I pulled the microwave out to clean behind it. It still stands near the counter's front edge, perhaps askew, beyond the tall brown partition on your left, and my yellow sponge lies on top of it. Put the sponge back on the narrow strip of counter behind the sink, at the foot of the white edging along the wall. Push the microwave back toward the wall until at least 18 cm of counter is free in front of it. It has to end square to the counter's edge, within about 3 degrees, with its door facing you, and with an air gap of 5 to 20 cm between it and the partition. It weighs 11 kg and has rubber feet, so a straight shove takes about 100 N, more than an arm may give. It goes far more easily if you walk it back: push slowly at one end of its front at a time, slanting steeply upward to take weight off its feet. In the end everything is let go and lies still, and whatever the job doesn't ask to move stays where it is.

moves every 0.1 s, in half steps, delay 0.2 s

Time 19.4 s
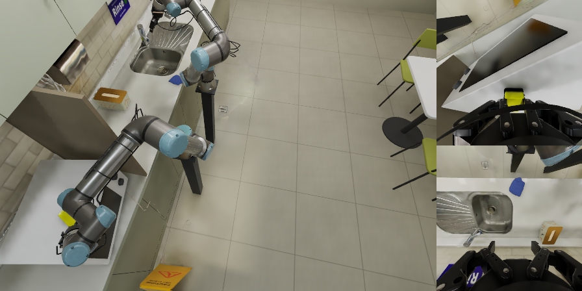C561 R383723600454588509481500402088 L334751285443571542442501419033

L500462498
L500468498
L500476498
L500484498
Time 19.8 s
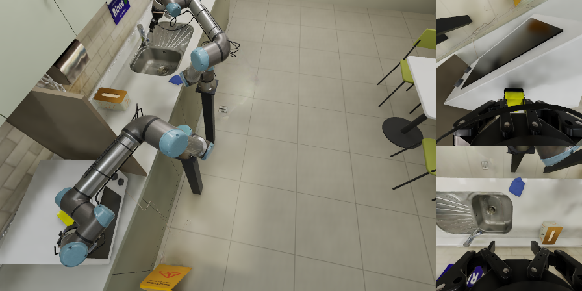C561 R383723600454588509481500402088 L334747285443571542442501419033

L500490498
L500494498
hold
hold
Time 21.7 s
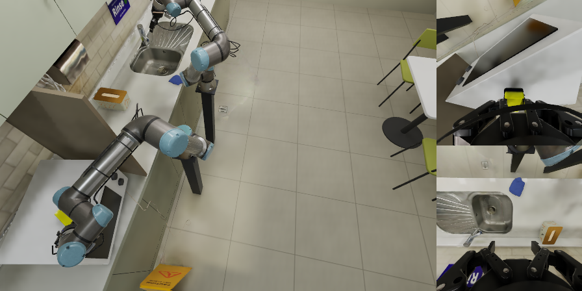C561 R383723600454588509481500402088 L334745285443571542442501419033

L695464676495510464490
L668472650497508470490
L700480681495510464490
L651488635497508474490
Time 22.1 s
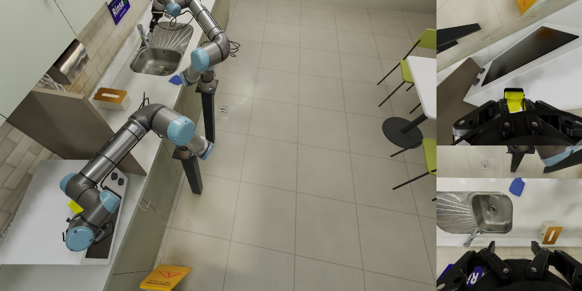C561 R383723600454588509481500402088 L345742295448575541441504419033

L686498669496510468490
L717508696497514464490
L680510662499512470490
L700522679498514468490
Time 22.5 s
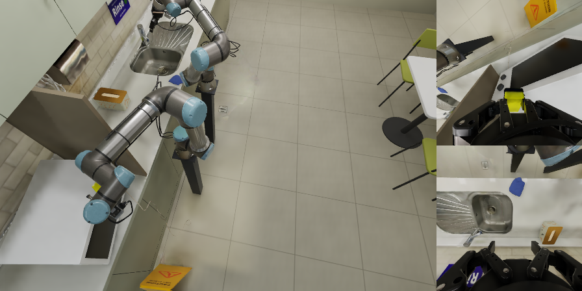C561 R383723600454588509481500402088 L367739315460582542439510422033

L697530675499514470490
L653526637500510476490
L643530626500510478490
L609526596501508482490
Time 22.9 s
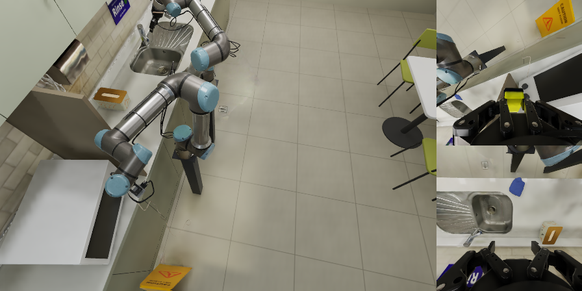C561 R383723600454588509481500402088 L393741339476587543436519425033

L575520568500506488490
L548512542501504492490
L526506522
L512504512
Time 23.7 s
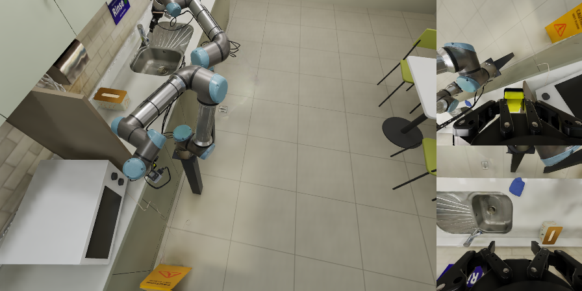C561 R383723600454588509481500402088 L409745353486589544435525428033

L495500507498502500490
L487500529494506501490
L477500561486512501490
L469504597478518504490
L467512630473524507490
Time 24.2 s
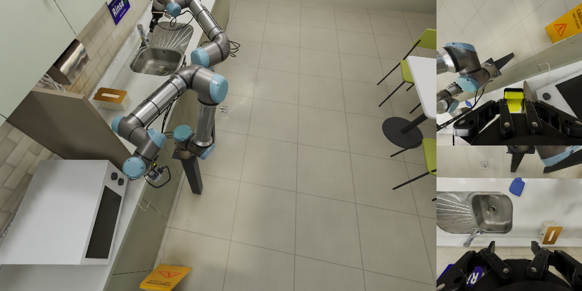C561 R383723600454588509481500402088 L410745354486589544435525428033

L471524654468530512490
L479538662467532518490
L489552661468534524490
L497564649472534527490
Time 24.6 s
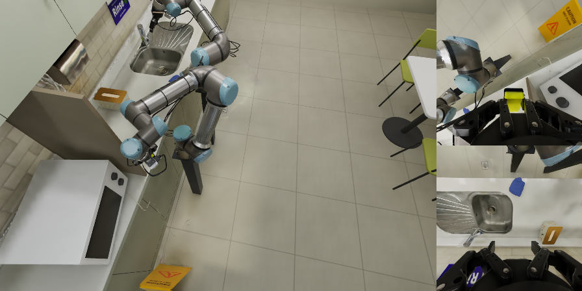C561 R383723600454588509481500402088 L406745367488592536429518432033

L501572630477532531490
L501574608485528531490
L501566583491524528490
L499552559494518521490
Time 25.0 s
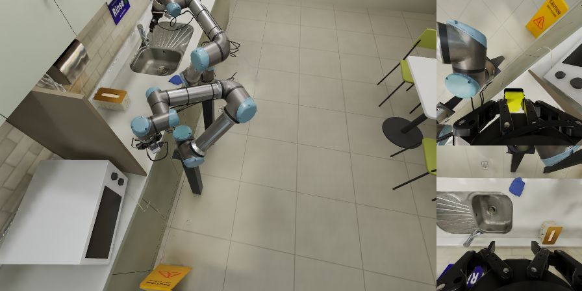C561 R383723600454588509481500402088 L405753388483595525418500443033

L499534537497512515490
L498520521498508509490
L498510511499504504490
L499504506
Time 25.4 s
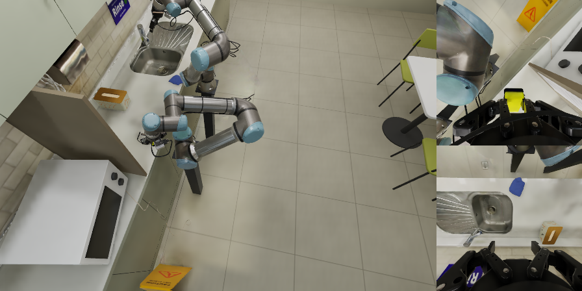C561 R383723600454588509481500402088 L405759396476594524414490450033

hold
hold
hold
L492498501502500502490
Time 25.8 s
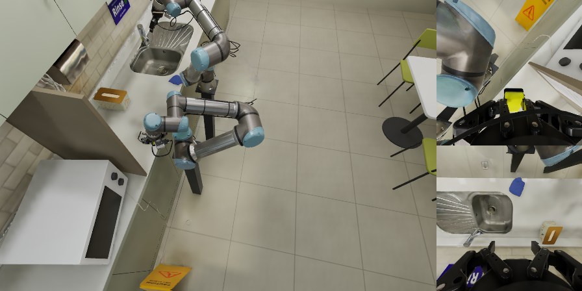C561 R383723600454588509481500402088 L405760397475594524413489451033

L471496509503502504490
L443494523507506505490
L408492541509510506490
L374490568516514509490
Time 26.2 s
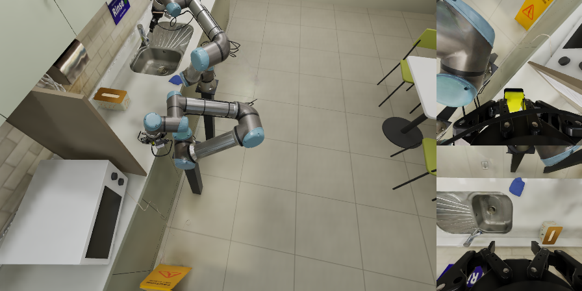C561 R383723600454588509481500402088 L404760398474594524413488451033

L349490595520518511490
L332492628525522512490
L328494662528524509490
L334498695532528508490
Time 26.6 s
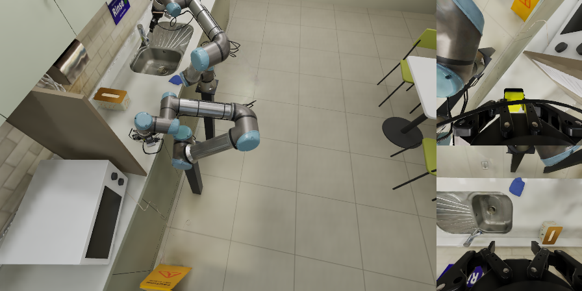C561 R383723600454588509481500402088 L393759403472592529412488455033

L352502724534530506490
L395504680527524503490
L418508694527526501490
L440512704528526499490
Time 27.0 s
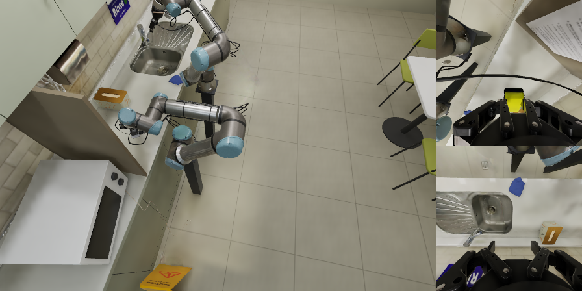C561 R383723600454588509481500402088 L372758422472586543408489463033

L457516721530530497490
L477518728531530494490
L498520720529530493490
L513520695525528491490
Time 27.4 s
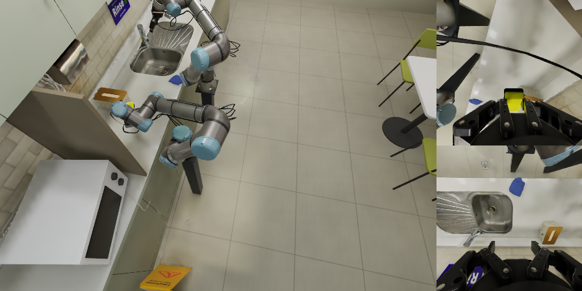C561 R383723600454588509481500402088 L362759447477580555404492472033

L523518660521524492490
L522514618515518493490
L518510576509512494490
L510506543506506497490
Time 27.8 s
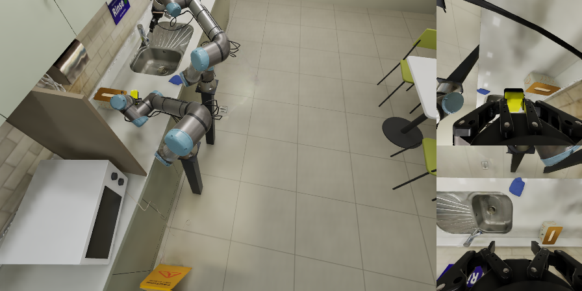C561 R383723600454588509481500402088 L361761474487573568401498484033

L506504521
L502502510
hold
hold
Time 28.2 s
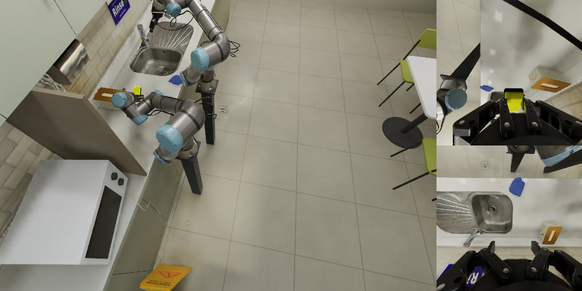C561 R383723600454588509481500402088 L363762481491571570401499488033

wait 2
R497500496500498500500
R490502488502490498500
R477504472503478493500
R460508450504462489500
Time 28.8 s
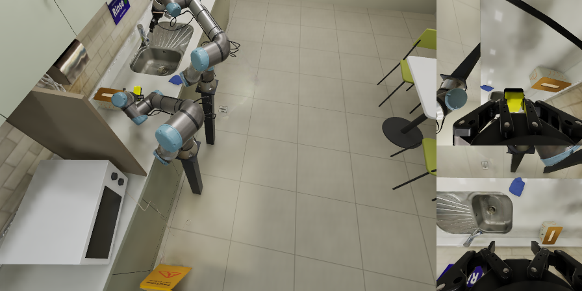C561 R383723600454588509481500402088 L363762482491571570401500488033

R444512429505446485500
R431516403509432480500
R419524379510418478500
R412530351514406475500
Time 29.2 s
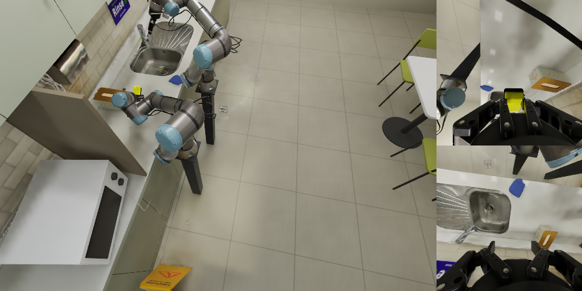C561 R379724595456590504495502400088 L363762482491570570401500488033

R407536326516396475500
R409544301517388472500
R415550278520382474500
R427556257522378474500
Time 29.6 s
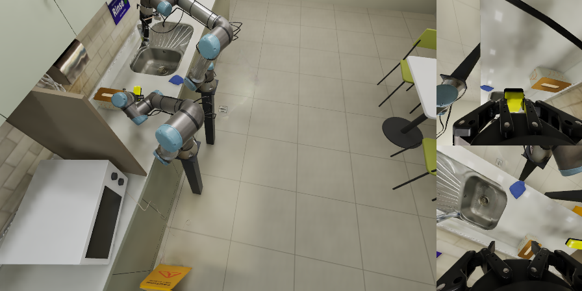C561 R370727581465593495526505404088 L363762482491571570401500488033

R449544308517406481500
R461548298519406482500
R473554287519404482500
R486560267521398482500
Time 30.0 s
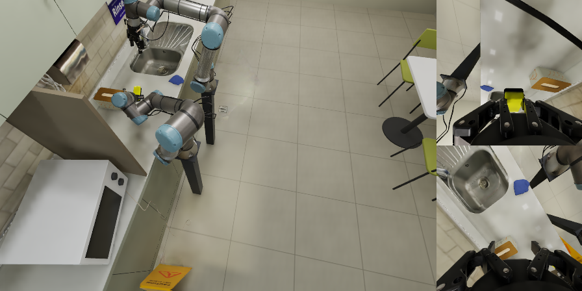C561 R359733552480597489572507431088 L363762482491571570401500488033

R500566254521396482500
R514566257521398484500
R526564274520406486500
R535558300518418489500
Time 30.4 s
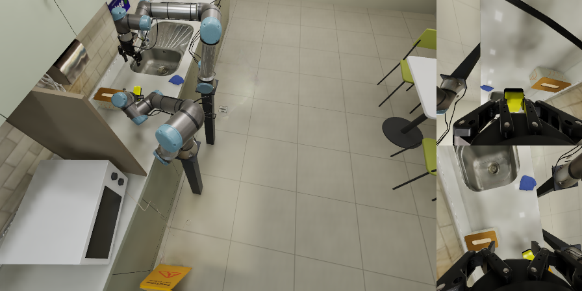C561 R356740526492599491594505466088 L363762482491571570401500488033

R535548337515434491500
R529536379511452494500
R520522423508468497500
R512512455504482499500
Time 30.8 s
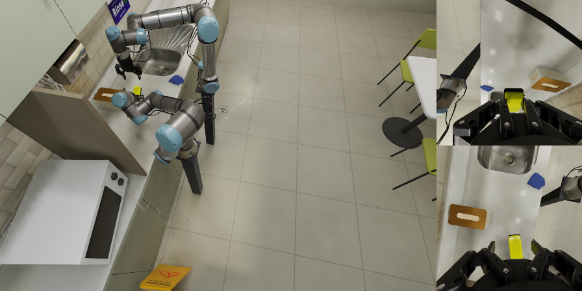C561 R360747501499600497600501501088 L363762482491571570401500488033

R506506477502490500500
R502502489
R499500494
hold
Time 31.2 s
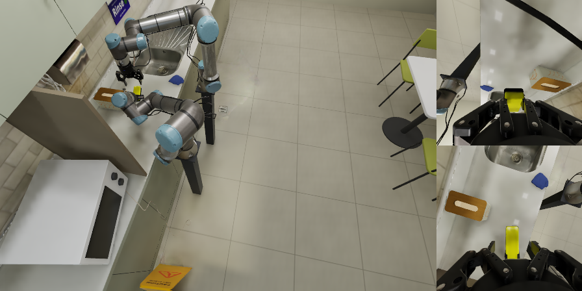C561 R362749494500600500599500511088 L363762482491571570401500488033

hold
hold
R500510500
R502522498
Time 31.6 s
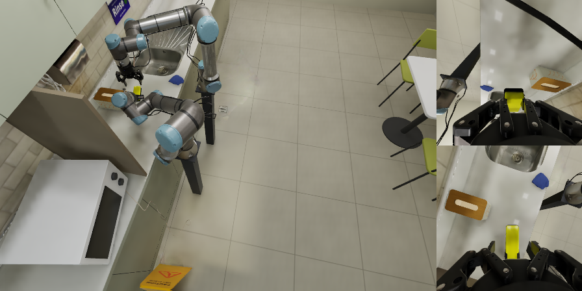C561 R362749493500600500599500512088 L363762482491571570401500488033

R502530498
R503538495
R504534497
R504532497
R504532497
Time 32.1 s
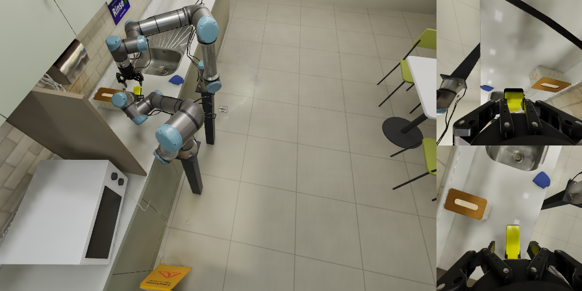C561 R362752493500600500599500512088 L363762482491571570401500488033

R504530497
R504524497
R502522498
R502522500
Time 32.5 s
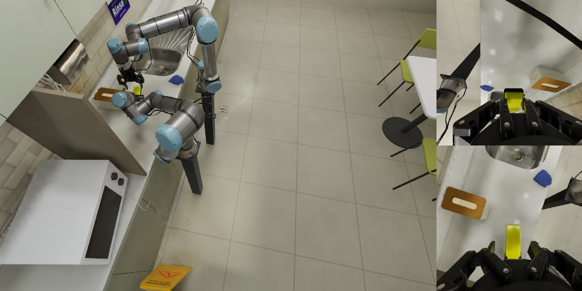C561 R362755492500600500599500512088 L363762482491571570401500488033

R502522500
R504522499
R504520499
R504518499
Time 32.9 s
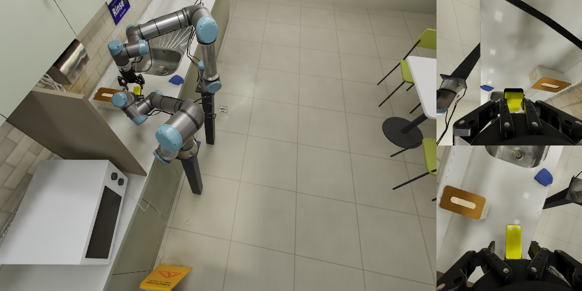C561 R362758492500600500599500512088 L363762482491570570401500488033

R502516500
R502516500
R502516500
R502514500
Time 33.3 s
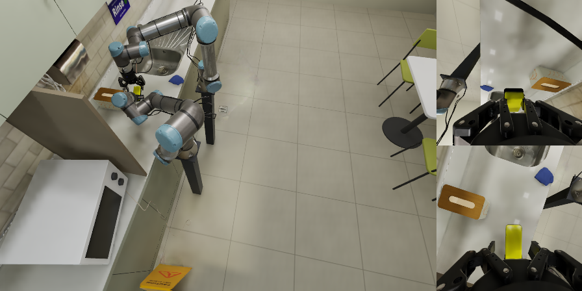C561 R362759492500600500599500512088 L363762482491570570401500488033

R504514499
R504512499
R504512499
R502512500
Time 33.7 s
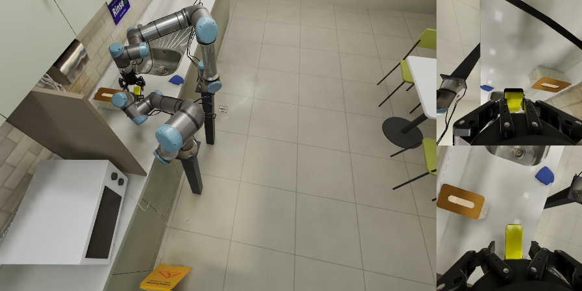C561 R362761491500600500599500512088 L363762482491570570401500488033

R502512502
R502512502
R502510502
R502510502
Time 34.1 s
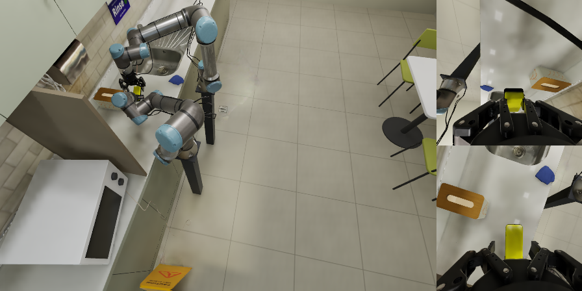C561 R362762491500600500599500512088 L363762482491570570401500488033

R504510499
R504512499
R504510499
R502508502500500500460
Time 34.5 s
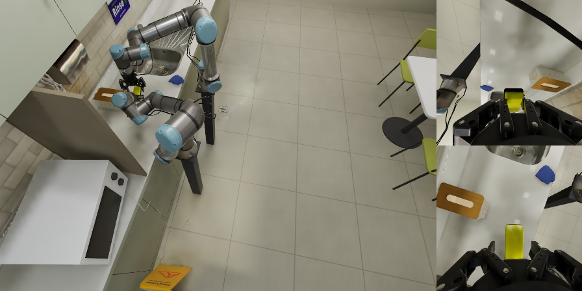C561 R362763491500600500599500512088 L363762482491570570401500488033

R502506502500500500460
R502506502500500500460
R502504502
R502504502502502498460
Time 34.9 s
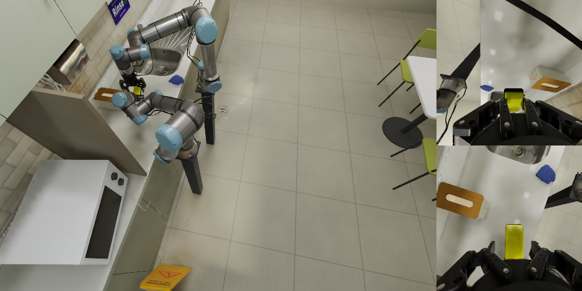C561 R362763491500600500599500512082 L363762482491570570401500488033

R502502502502502498460
R502502502502502498460
R502500500500500500460
R500498500500500500460
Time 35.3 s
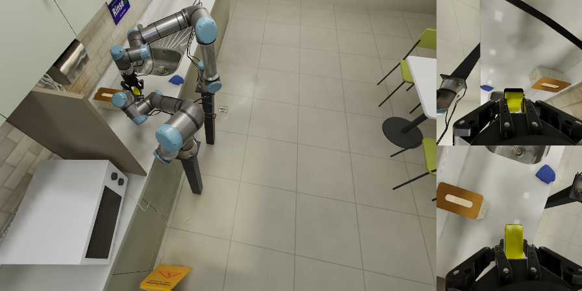C561 R362764491500600500599500512044 L363762482491570570401500488033

R500498500500500500467
R500498500500500500467
R500498500500500500467
hold
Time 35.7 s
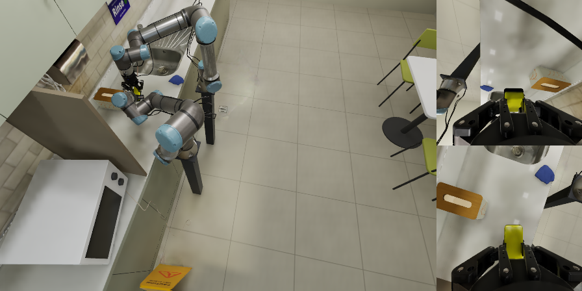C561 R362764491501600500599499512034 L363762482491571570401500488033

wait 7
L500500500500500500538
L500500500500500500538
L500500500500500500538
L500500500500500500538
L500500500500500500530
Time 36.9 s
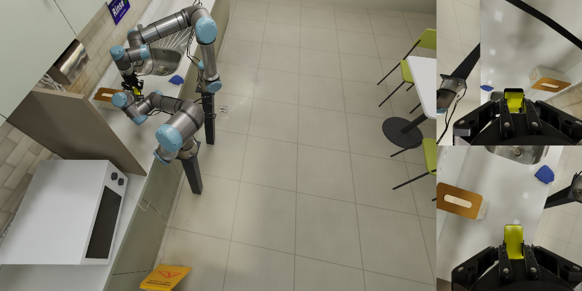C561 R362764491501600500599499512034 L363762482491571570401500488037

L500500500500500500514
hold
hold
hold
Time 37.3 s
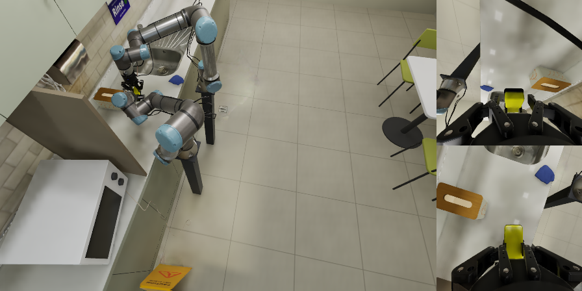C561 R362764491500600500599500512034 L363762482491571570401500488071

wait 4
R499498506 L501496494
R498494511 L502490489
R497490515 L501486486
R497490519 L501484486
R496486525 L503478481
R495482529 L502472477
R495482527 L502474479
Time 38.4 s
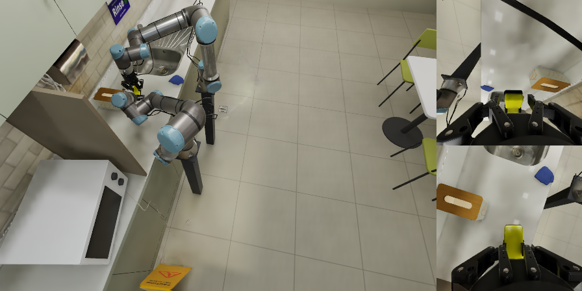C561 R362763493501600500599499512034 L363761480491571570401500488071

R496486521 L501478482
R497488517 L501484486
R496492513 L500488490
R498492511 L501490492
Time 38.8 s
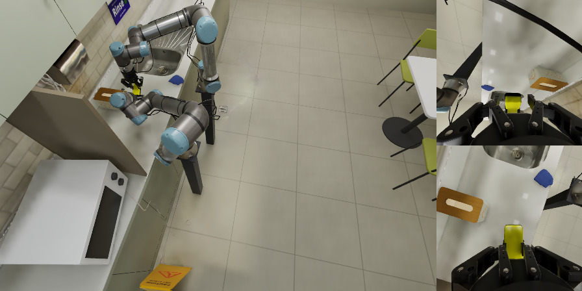C561 R362762495501600500599499512034 L364759478491571570401500488071

R498494509 L501490494
R497494507 L501490494
R497494507 L501492494
R497494507 L501492494
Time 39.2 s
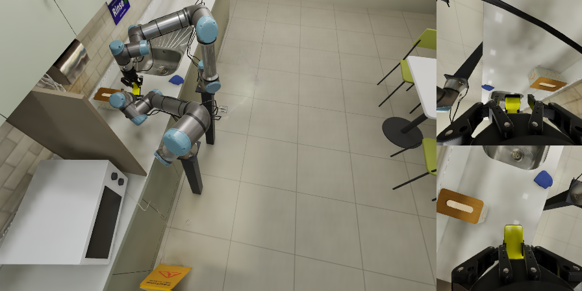C561 R362761497501600500599499512034 L364758477491571570401500488071

R497494507 L501492494
R498494509 L501492494
R497494507 L499492496
R497496507 L499492496
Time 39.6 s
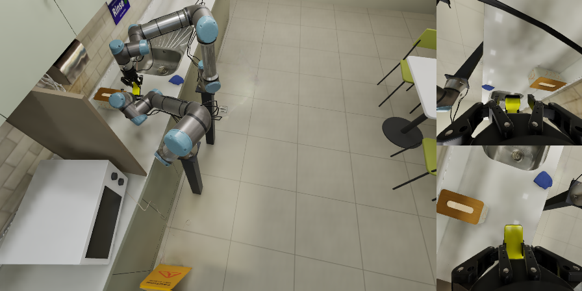C561 R362760498501600500599499512034 L364757476491571570401500488071

R497496505 L500494498
R498498502 L500496500
hold
hold
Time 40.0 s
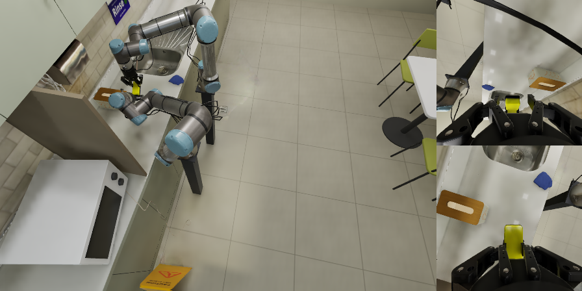C561 R362760498501600500599499512034 L364756475491571570401500488071

hold
R483506517498502502490
R446524561497508505490
R398550631496516509490
R360580711494526513490
R380572687496522511490
R372588743496528513490
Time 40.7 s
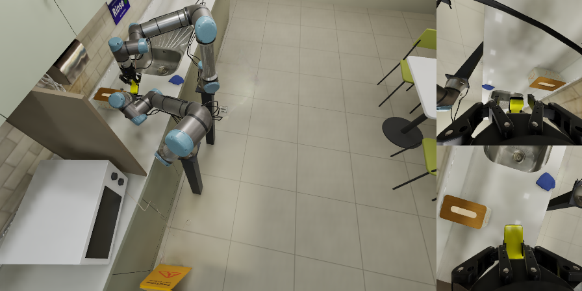C561 R355761505498600499600502509034 L364756475491571570401500488071

R410568687498522511490
R411580736498526513490
R438562682499520508490
R443570720500522510490
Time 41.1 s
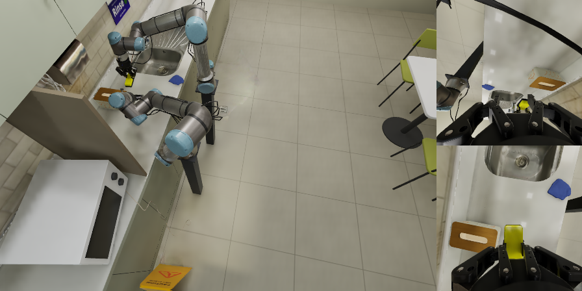C561 R341769528493600498600507499034 L364756475491571570401500488071

R456570728502522512490
R468562703502520510490
R481548652501514508490
R493532595501510504490
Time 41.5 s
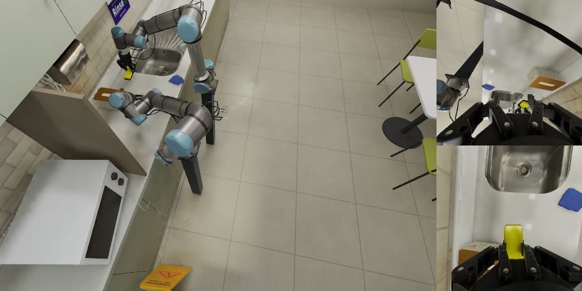C561 R333777553489599498599511490034 L364756475491570570401500488071

R497520549
R500512522
R502508510
R501506504
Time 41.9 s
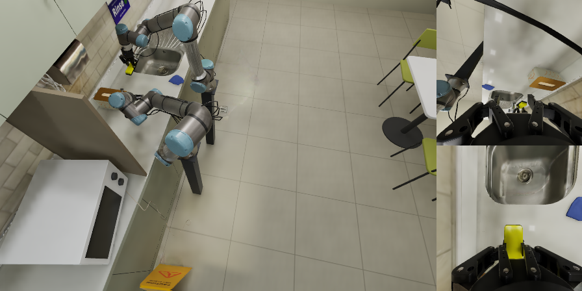C561 R331782571485599500598515484034 L364756475491570570401500488071

R502506502
R502504500
hold
hold
